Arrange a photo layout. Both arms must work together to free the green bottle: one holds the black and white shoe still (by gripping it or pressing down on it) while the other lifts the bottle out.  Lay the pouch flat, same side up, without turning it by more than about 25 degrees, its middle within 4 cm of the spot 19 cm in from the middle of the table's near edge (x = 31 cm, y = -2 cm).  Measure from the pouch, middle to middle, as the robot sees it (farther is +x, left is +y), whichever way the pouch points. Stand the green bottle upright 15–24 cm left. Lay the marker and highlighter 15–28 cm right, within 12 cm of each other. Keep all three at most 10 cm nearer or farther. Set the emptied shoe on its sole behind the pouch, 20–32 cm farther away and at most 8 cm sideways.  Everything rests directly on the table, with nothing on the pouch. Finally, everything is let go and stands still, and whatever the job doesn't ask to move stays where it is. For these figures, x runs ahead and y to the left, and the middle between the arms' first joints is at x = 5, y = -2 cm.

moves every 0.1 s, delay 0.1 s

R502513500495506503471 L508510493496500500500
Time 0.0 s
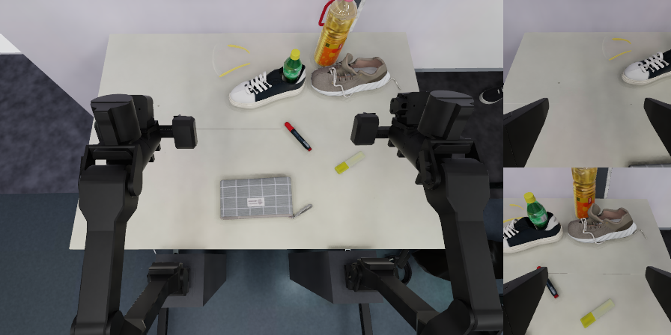C573 R579641324500564577600499502087 L454640320501564577600499500087

R504527499490511505471 L516519485493499499500
R506546499483519509486 L529533475487499499500
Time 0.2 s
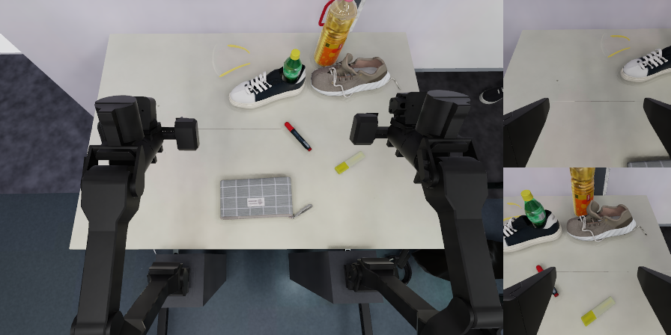C573 R579644324502567575600501497061 L456642319501566575600499499086

R509557499479524512508 L536540468484499499500
R510563498476528514500 L540546464482499499500
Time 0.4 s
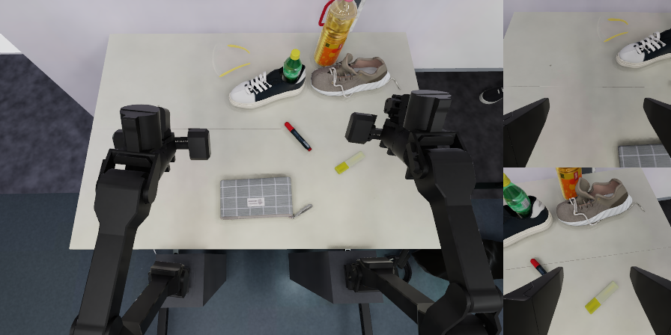C573 R581654324507576565598506482059 L462649313501573568600498500086

R510563498476528513500 L540546464482498499500
R509563498476528513500 L539545464482498499500
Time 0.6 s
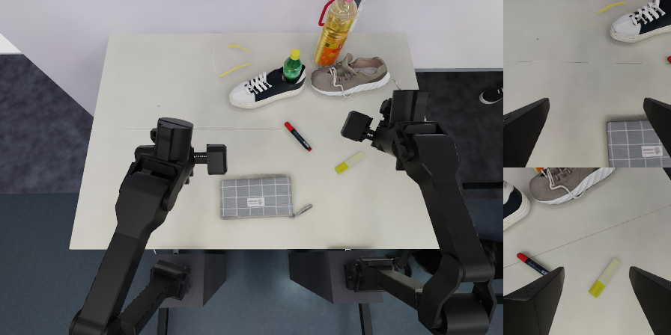C573 R583667323511586549592510462057 L470658306501581559600498501086

R508563498477528513500 L540545464482498499500
R508561498477527513500 L541545464482498499500
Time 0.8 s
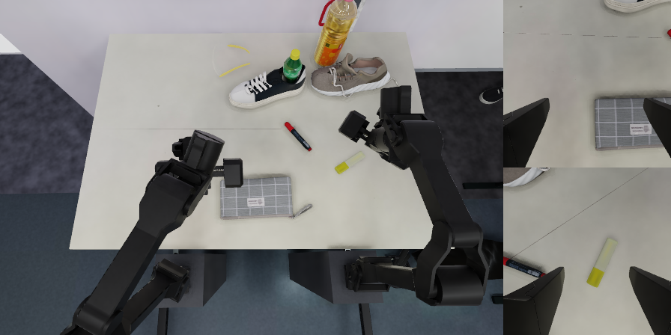C573 R585680322512594532582509443057 L479667298501588548600497502086

R507558499478526513500 L541546464482499499500
R506544499483520510500 L541545464482499499500
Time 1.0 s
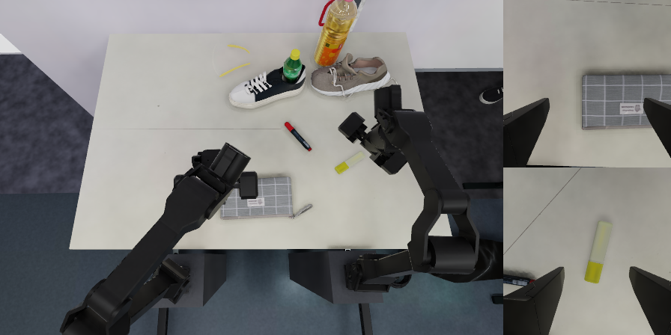C573 R587695321506599510565504424057 L489679289501594534600498505086

R504531500488514507500 L542545463482499499500
R501514500494507504500 L541543465483498499500
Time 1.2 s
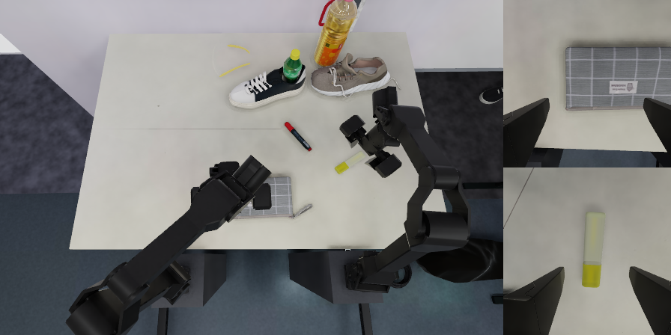C573 R588702321502600501556500417057 L497688281501598521600498505086

R500504500498503501500 L540542466483499498500
L530532474487499499500
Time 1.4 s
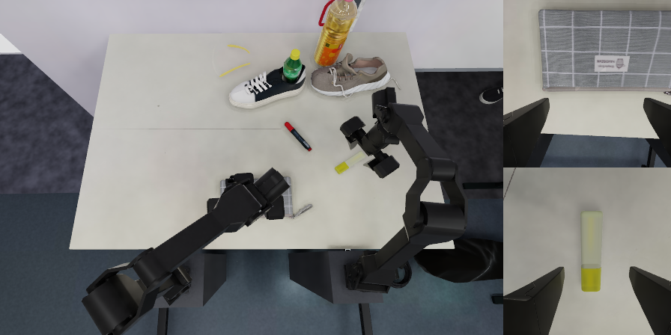C573 R588703321500600499554499416057 L503694276501599513600498506086

L521522481490499499500
L510510491495499500500
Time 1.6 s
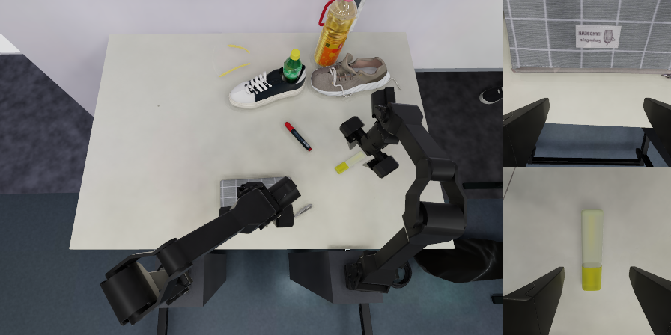C573 R587703321500600499554499416057 L509700271502600504600498507086

L504503498
hold
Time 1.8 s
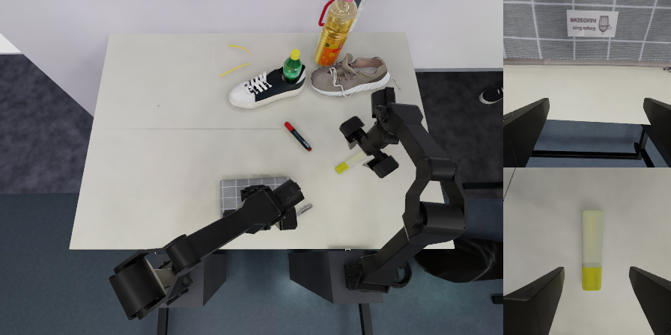C573 R587703321500600499554499416057 L510702269502600501600498507086

hold
hold
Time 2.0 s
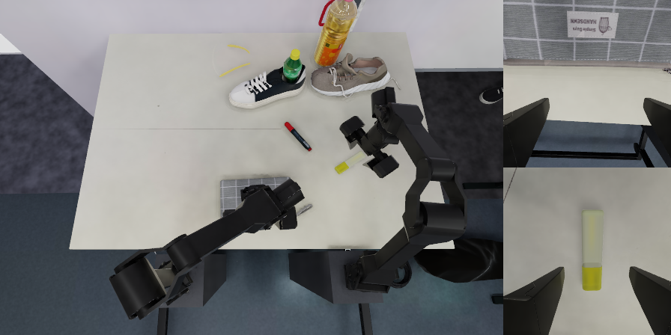C573 R587703321500600499554499416057 L510702269502600501600498508086

hold
R500513501 L501514500
R500525503 L502528500501501500500
R500529502 L501536503
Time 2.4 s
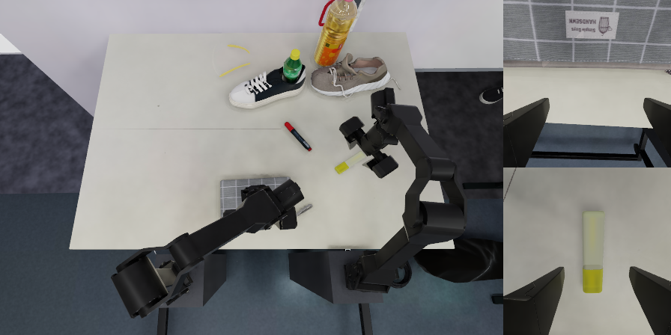C573 R587706321501600500554499416057 L511706269502600501600498508086

R500526501 L501535508
R500521501 L500521517
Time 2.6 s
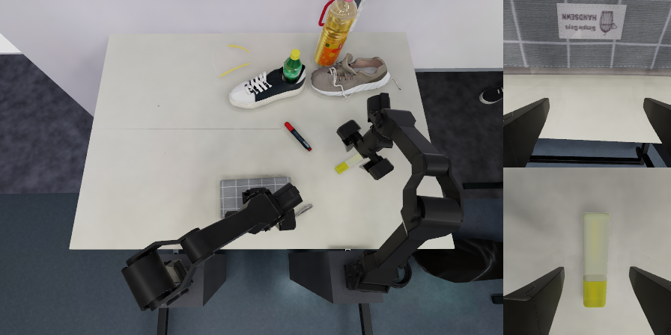C573 R587711322501600500554499416057 L511713270502600501600498507086

R500519500 L500507525
R500510500500500501460 L503500528
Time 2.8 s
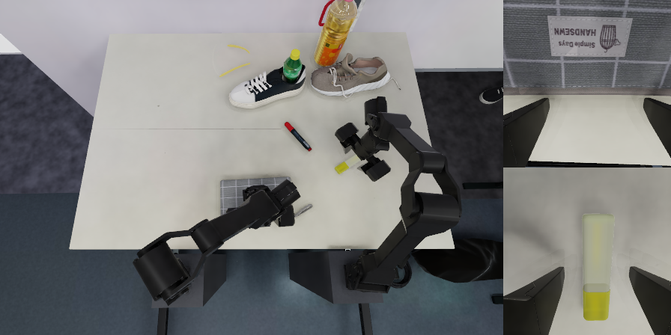C573 R588716322501600500554499416057 L511716276502600502600498507086

R500504500500500501460 L505500527
R500501499500500500460 L503500515
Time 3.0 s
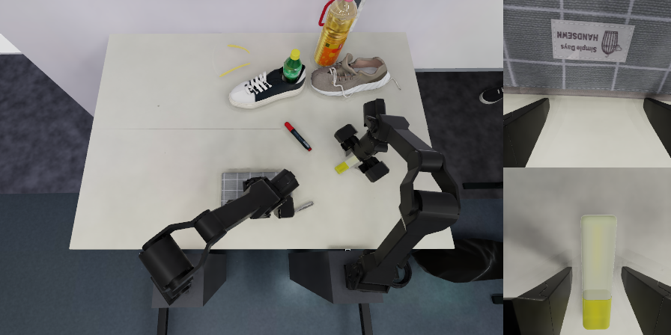C573 R588717322500600500554500416034 L512716280502600502600498507086

R499500500500500500477 L501500505
R499500499500500500480
